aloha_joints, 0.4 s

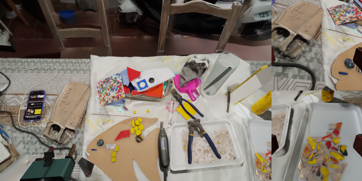R joints 68 -84 72 132 -19 -61 -158, 322 -428 126, 79 -2 -61, -2 -100 0, 86. L joints -55 -91 111 -146 21 55 -21, 388 399 116, 85 -7 -53, 4 -98 20, 86. Camera 231 101 848, 50 2 -87, 0 -100 -2
[-0.957, -1.596, 1.939, -2.556, 0.362, 0.962, -0.369, 1.00, 1.194, -1.465, 1.249, 2.308, -0.338, -1.057, -2.765, 1.00]

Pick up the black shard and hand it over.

[-1.259, -1.448, 2.169, -2.631, 0.296, 1.650, -0.324, 1.00, 1.199, -1.473, 1.241, 2.306, -0.348, -1.061, -2.765, 1.00]
